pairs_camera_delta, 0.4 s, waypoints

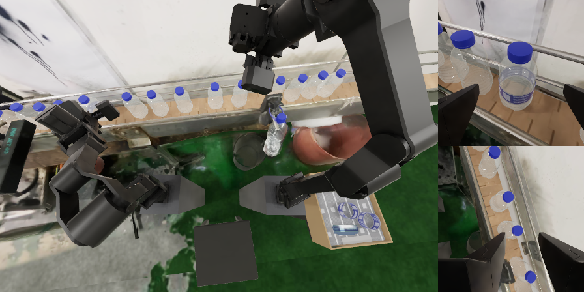R 69 -211 390, -31 -14 94, 17 -98 -9, 32. L -463 -119 585, -48 -55 68, 83 -54 15, 84. Camera 635, -2 -31 -95

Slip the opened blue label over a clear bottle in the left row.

R: position x=+0 y=+0 z=+0 rotation rx=+0.0 ry=+0.0 rz=-0.1 grip=+2 | L: position x=+7 y=+6 z=-20 rotation rx=+0.2 ry=-0.2 rz=+0.1 grip=+2
